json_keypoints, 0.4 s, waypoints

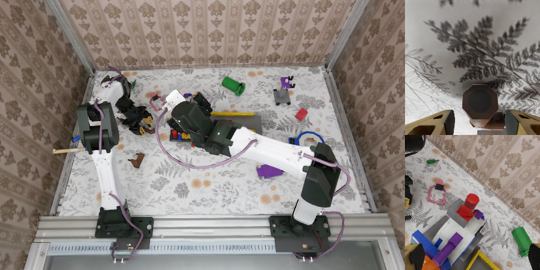R 321 76 280, 86 31 -41, 48 -76 43, 79. L 396 267 21, -22 -40 -89, 89 -45 -1, 39. Camera -158 1 948, 49 3 -87, 0 -100 -3
{"right": {"points": [218.6, 38.9, 329.5, 297.7, 113.3, 258.4, 345.2, 38.0, 301.0]}, "left": {"points": [422.2, 315.5, 128.2, 422.6, 253.9, 21.1, 369.9, 280.6, 21.8]}}

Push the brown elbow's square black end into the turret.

{"right": {"points": [218.7, 39.0, 329.4, 297.6, 113.7, 258.2, 345.5, 37.8, 301.1]}, "left": {"points": [420.2, 310.7, 126.8, 422.2, 248.7, 19.9, 368.7, 275.0, 20.2]}}
